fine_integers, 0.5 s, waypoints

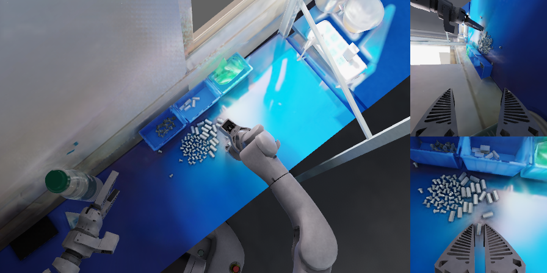R 561 -35 18, 9 22 -97, 95 -32 1, 23. L 281 255 150, 93 0 -37, -37 2 -93, 119. Camera 271 -54 1393, 20 8 -98, 38 -93 0
56087,-3513,1779,-24299,-17481,-3075,2264,28074,25457,14952,-14601,14935,-9962,11918

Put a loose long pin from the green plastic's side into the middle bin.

56084,-3508,1755,-24316,-17471,-3056,35,28074,25457,14952,-14601,14935,-9962,11918
